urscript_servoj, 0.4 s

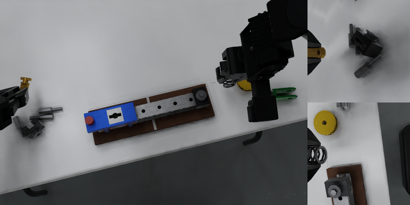R joints -75 -34 107 -75 37 -30 43, 450 -150 90, 10 9 -99, 8 99 10, 29. L joints -48 57 -80 -72 -103 -15 11, 498 326 81, 54 -39 -75, 38 90 -19, 18. Camera 212 70 825, 27 -5 -96, -19 -98 0
servoj([-1.3127, -0.5949, 1.8735, -1.3069, 0.6413, -0.5177, 0.7553]) # right
rq_move(185) # right
servoj([-0.8453, 0.9905, -1.4012, -1.2539, -1.7934, -0.2558, 0.1836]) # left
rq_move(212) # left

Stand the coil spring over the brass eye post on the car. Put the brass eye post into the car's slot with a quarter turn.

servoj([-1.2514, -0.6995, 1.7412, -1.3149, 0.2036, -0.5211, 0.7512]) # right
rq_move(255) # right
servoj([-0.6882, 1.0987, -1.2625, -1.3708, -1.3058, -0.1855, 0.3458]) # left
rq_move(255) # left
